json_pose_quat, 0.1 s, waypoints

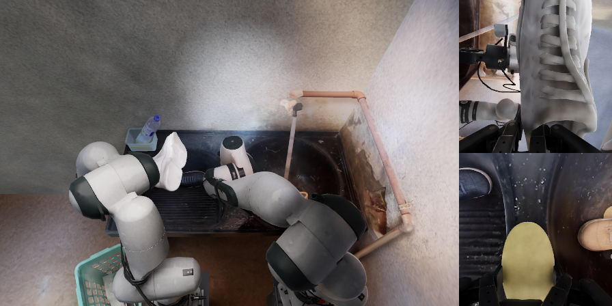R 380 13 24, -1 1 -100, -6 -100 -1, 65. L 349 252 219, -16 -94 30, 17 27 95, 14. Camera -132 36 1102, 55 -2 -84, -5 -100 -1
{"right": {"position": [0.380, 0.013, 0.024], "rotation": [0.006, -1.000, 0.030, 0.005], "gripper": 0.065}, "left": {"position": [0.349, 0.252, 0.219], "rotation": [0.798, 0.591, -0.012, -0.116], "gripper": 0.014}}

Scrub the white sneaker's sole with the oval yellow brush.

{"right": {"position": [0.381, 0.015, 0.063], "rotation": [0.052, -0.998, 0.033, 0.002], "gripper": 0.025}, "left": {"position": [0.349, 0.252, 0.218], "rotation": [0.798, 0.591, -0.013, -0.115], "gripper": 0.000}}
